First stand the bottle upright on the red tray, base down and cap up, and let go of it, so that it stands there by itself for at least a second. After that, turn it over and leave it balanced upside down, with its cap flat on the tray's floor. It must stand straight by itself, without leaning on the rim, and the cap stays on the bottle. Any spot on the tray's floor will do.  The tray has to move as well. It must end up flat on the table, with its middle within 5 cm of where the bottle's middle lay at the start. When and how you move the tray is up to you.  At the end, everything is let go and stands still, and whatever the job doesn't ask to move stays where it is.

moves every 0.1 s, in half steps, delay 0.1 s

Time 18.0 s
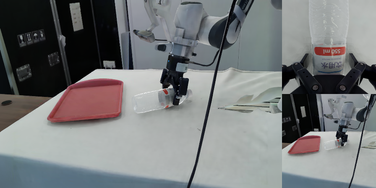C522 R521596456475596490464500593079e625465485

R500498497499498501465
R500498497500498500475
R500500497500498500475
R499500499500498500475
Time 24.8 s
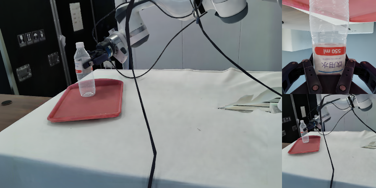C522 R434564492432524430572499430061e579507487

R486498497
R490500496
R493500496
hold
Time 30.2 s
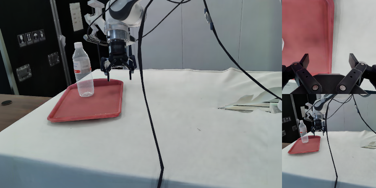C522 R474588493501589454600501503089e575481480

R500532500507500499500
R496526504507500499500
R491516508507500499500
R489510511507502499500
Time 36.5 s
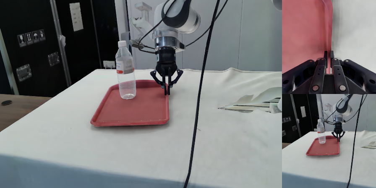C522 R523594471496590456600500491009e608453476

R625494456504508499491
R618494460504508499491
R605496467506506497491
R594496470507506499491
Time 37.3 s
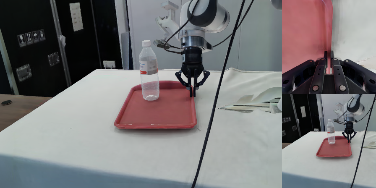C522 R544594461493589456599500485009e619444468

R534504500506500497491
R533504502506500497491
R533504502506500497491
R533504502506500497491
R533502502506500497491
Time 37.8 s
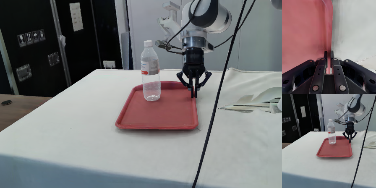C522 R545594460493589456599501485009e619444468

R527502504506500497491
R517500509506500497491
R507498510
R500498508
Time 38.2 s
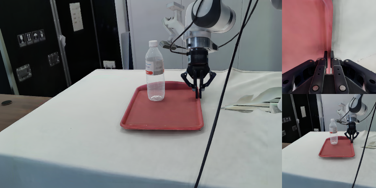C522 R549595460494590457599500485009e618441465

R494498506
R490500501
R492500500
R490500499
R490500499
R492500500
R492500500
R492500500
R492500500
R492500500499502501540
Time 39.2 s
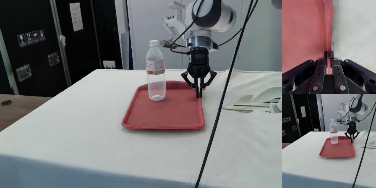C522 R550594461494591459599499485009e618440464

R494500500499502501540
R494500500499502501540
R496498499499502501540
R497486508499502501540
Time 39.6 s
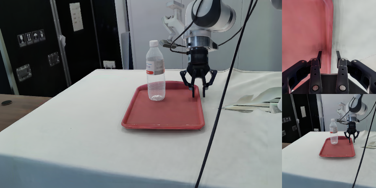C522 R549594461494591459599500485041e618440463

R500472517497500500540
R494448548493500501530
R492430578489498500517
R482426613483496503505
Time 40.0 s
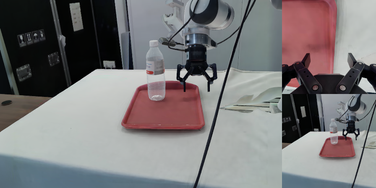C522 R547591464493590457599500483086e619440463

R471430633479496504500
R459440630473496507500
R454450618469498508500
R457470587472498508500
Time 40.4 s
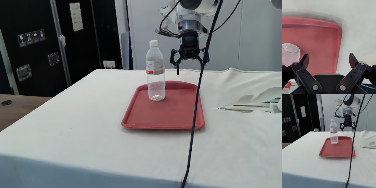C522 R544580483493587452599498483089e622442465

R464484563474498508500
R479496532482496507500
R491500514487496504500
R503502503491494503500
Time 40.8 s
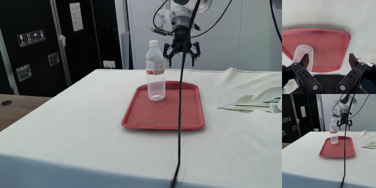C522 R538577493490582444598500482089e622450474

R508502500496494501500
R511500500497494500500
R511500500497494500500
R510500501
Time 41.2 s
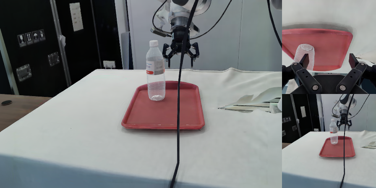C522 R537577493490581442599500483089e623451475

R508502503
R506502503
R503504503
hold
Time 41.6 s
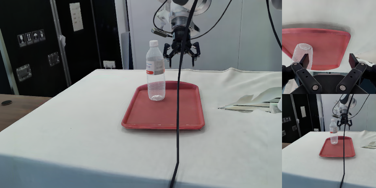C522 R539576493491580441599500484089e623451475

hold
hold
hold
hold
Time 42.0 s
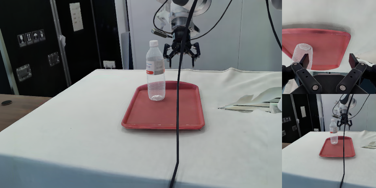C522 R539577493491580441599500485089e623452476

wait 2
R496498496497502500500e503504503
R485498490491504503500e507518516
R468498479482506504500e515542533
R448494467469508508500e525574554
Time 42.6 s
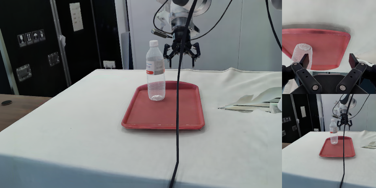C522 R539577493491579440599500485089e623453477

R428488458457512511500e535610572
R413482457446516514500e543644584
R407476460438518517500e549674587
R408470467433520518500e550698580
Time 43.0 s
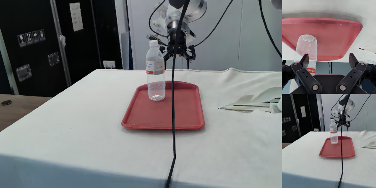C522 R531576487487567427599501483089e626465484

R415464477429520519500e550714565
R424458485429520519500e548722548
R436456495429520519500e541720530
R448456501433518518500e531710512
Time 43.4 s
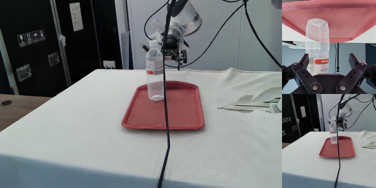C522 R521572482478540411597501477089e631490493

R459460507438516517500e523692497
R469462508446514514500e514666486
R474466508456510510500e509632483
R482468507470508507500e506592483
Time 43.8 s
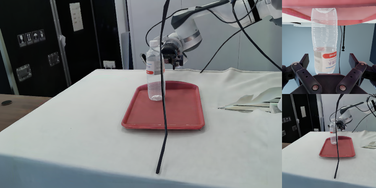C522 R517570483470510405595501470089e633515494

R484470504482504504500e506552489
R489470503493502501500
R493472501
R494472500
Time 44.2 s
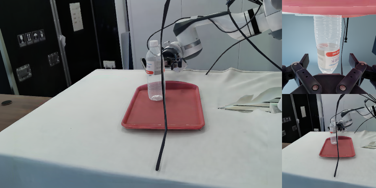C522 R515569483468499405595501468089e633525493

R494474497
R496480496
R499490493
R501498490
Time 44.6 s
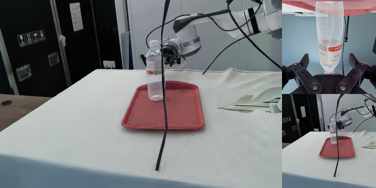C522 R514566485468500405595500468089e633525493

R503500489
R503502492
R503502494
R501504499
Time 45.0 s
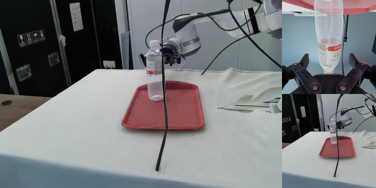C522 R514566483469500405595500469089e633525493

R500504503
R497504503
R496502501
R496500501
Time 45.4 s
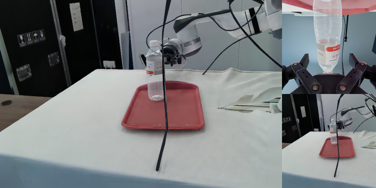C522 R515566483468500405595500468089e634525492

hold
hold
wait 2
R488508467e504500499
R465520405e513504496
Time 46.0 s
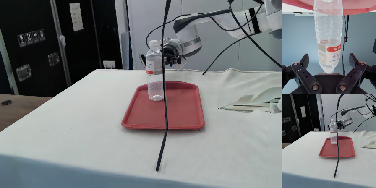C522 R514566483468500405595500468089e634525492

R460524371e517506494
R473518387e516504496
R492506429
R504498476
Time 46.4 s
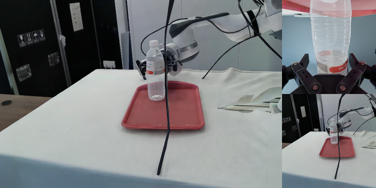C522 R508569468468500405595499468089e634526492

R510498507
R510498516
R506500511
R504498504
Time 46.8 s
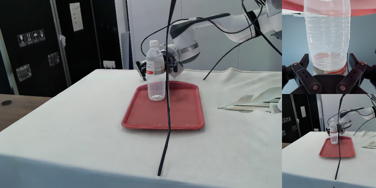C522 R509569467468500405595499468089e636526492

hold
R499498496
R499498496
hold
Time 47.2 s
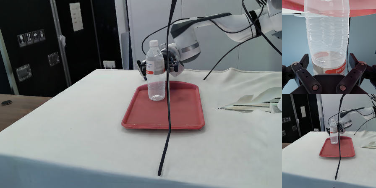C522 R509569467467500405595499467089e636526492

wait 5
R500504503
R500504503
R500504503
R500504503
R500504503
hold
hold
hold
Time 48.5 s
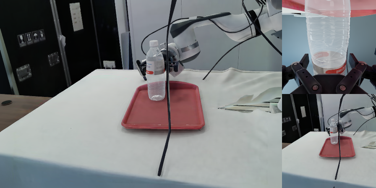C522 R509569467468501405595500468089e636526492

hold
hold
hold
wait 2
R501498499497500500460
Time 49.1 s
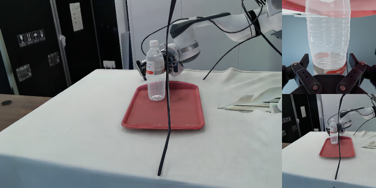C522 R509569467468501405595500468089e636526492

R501498499497500500460
R500498500497500500460
R500496500499502501465
R499496501499502501473
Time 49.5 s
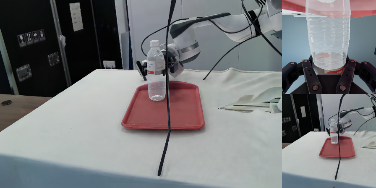C522 R509570467468500405595500468063e636526492

R499496501499502501473
R499496501499502501473
R499496501
R499496501
R499496501
R499496501
R497496500
R497496500
R499480499
R497462497
R497446497504500513490e506452509
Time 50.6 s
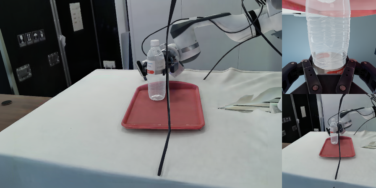C522 R509569467468500405595500468063e636525492

R500434494510500524490e507440510
R504452493522498551490
R507474490533498571490
R506488492540500598490e514496497
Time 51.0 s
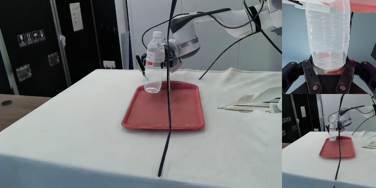C522 R508561468467497406593518467063e637523492

R506500492546502618490e517518492
R504506490550502633490
R504506490553502642490
R501502490553502647490e511520492
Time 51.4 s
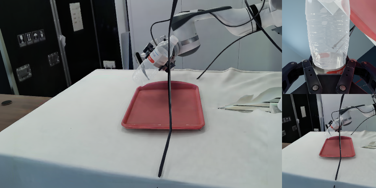C522 R509560468468499405564574477063e637522492

R497498491553502650490e509518494
R496498490554502652490
R496498490555502656490
R494498491555502659490e506516494
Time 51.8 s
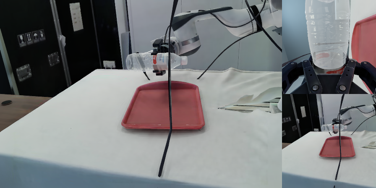C522 R510560468468499405496600500063e638523492

R494498491557502660490e506516494
R493498493557502660490
R493498493555502662490
R493498493553502650490e507514496
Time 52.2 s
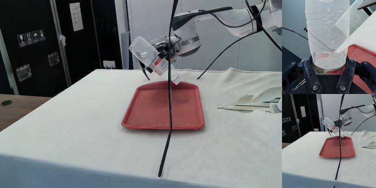C522 R510560468468499405430568523063e638523492

R493498493548502640490e507514496
R493498493535502598490
R493498493519502557490
R494496491508502523490
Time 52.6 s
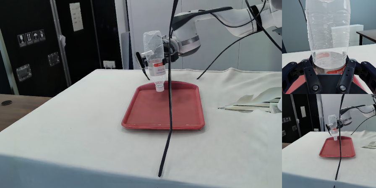C522 R510560468468499405405508532063e638523492

R494496491504502510490
R494496491
R493496493
R496498493
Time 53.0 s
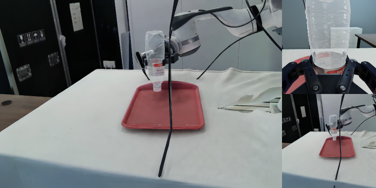C522 R510560468468499405405501532063e638523492

R499500496
hold
hold
hold
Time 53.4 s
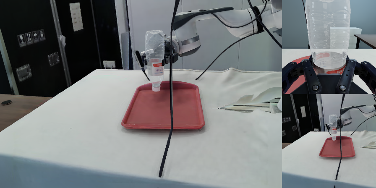C522 R509560467468500405405499532063e639524491

hold
hold
hold
hold
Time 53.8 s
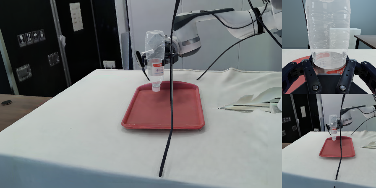C522 R509560467467499406406499533063e639525491

hold
hold
hold
hold
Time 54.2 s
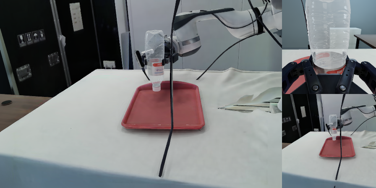C522 R509560467467499406406500533063e639525491

R499520499e491500503
R499552499e482504504
R499568499e476508504
R497560503e477506505
R497542506
R496522510
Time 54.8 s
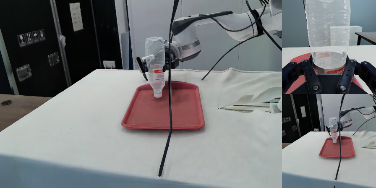C522 R510566465468500405405503532063e638526491

R497510511501500507490
R497508511501500507490
R497506511501500507490
R499506510
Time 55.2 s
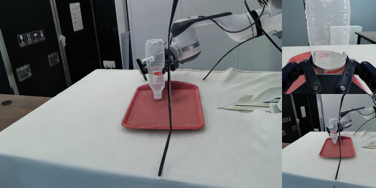C522 R509568466467500405406502533063e637526491

R500504506
hold
hold
hold
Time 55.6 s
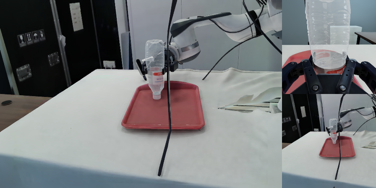C522 R509568467468500405405500532063e636526492

hold
hold
hold
hold
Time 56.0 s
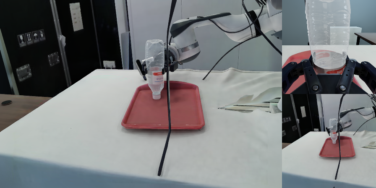C522 R509568467468499405405500532063e636526492

hold
hold
R501500499501500499526
R501500499501500499526
R501500499501500499526
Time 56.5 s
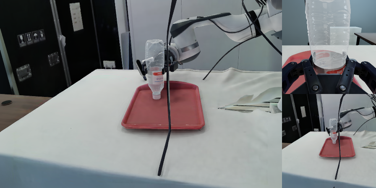C522 R509568467467499405405500533067e636526492

R501500499501500499517
R500498500501500499505
R500496500
R500496500
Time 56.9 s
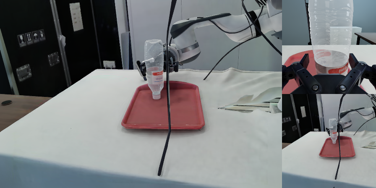C522 R509569467468499405405500532088e636526492

R500496500
R500496500
R500496500
hold
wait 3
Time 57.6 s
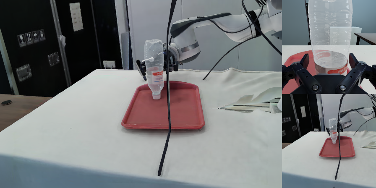C522 R509568467467500405405500533088e636526492

hold
hold
hold
hold
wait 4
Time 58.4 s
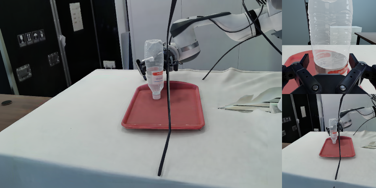C522 R509568467468500405405500532088e636525492

hold
R510498530e497500500
R528486594e489498503
R550470653e479494507
R558462667e474494508
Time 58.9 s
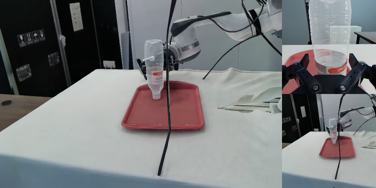C522 R511568471467500405405501533088e636525492

R543468629e475496505
R521480572
R501492521494496503500
R492498497491494503500
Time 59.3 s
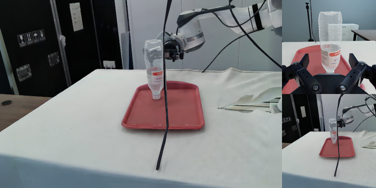C522 R518564490465504406406500535088e636523493

R492500494491494503500
R493500501491498503500
R497500508493502504500
R503498511493504504500
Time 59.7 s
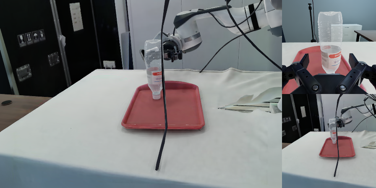C522 R516564488469503405405501531088e633523493

R506498509496504504500
R504498504
R503496500
R501494496
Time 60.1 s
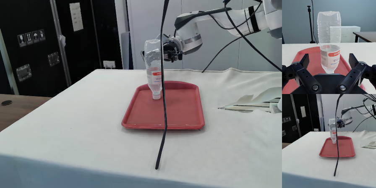C522 R517564490467500405405502533088e632524493

R500494494
R500494494
R500496494
R501498493
